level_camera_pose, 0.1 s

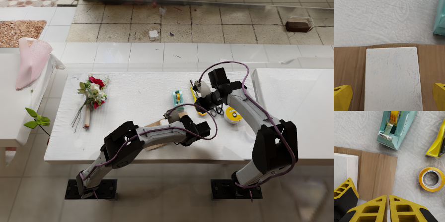R 145 782 435, -42 88 21, 80 25 55, 2. L 20 851 364, -32 74 59, 90 4 43, 84. Camera 911, 0 88 47, 100 0 0
R536695359458588521580525555002 L505713341468574559590504543084

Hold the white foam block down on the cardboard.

R536695359458588521580525555001 L506708341471575559590502543084
